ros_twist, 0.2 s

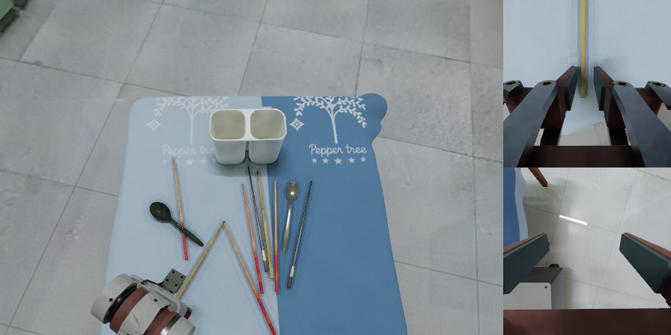R 394 -408 127, 29 -1 -96, 2 -100 2, 78. L 391 271 31, 0 0 -100, -51 -86 0, 21. Camera 370 145 718, 40 -4 -92, -4 -100 3

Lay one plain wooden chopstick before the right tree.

right_twist: {linear: {x: 0.000, y: 0.000, z: 0.000}, angular: {x: 0.00, y: 0.00, z: 0.00}}
right_gripper: {position: 0.078}
left_twist: {linear: {x: 0.000, y: 0.010, z: -0.033}, angular: {x: 0.00, y: 0.00, z: 0.00}}
left_gripper: {position: 0.021}
